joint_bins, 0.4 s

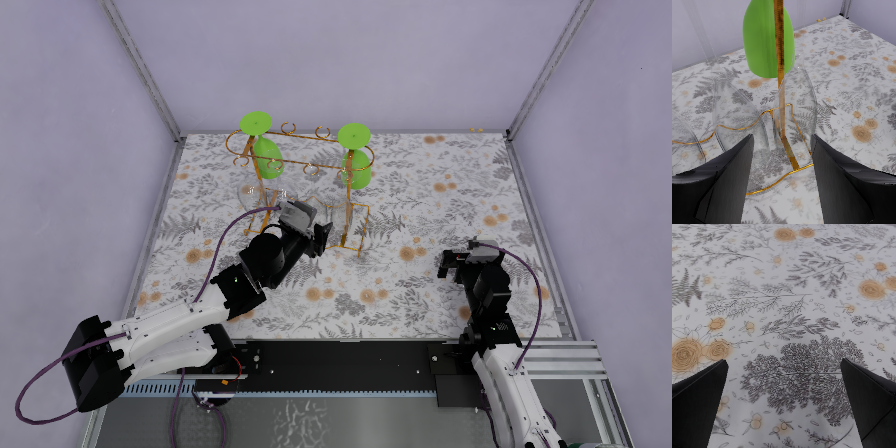R joints 3 15 0 2 3 -2, 246 -302 92, 97 -1 -23, 0 -100 5, 90. L joints -54 55 33 19 -21 -1, 256 58 246, 84 -54 -4, -54 -84 -1, 46. Camera -167 20 941, 51 0 -86, 0 -100 0

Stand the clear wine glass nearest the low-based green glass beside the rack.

128 128 128 128 128 128 254 125 135 136 130 129 129 128
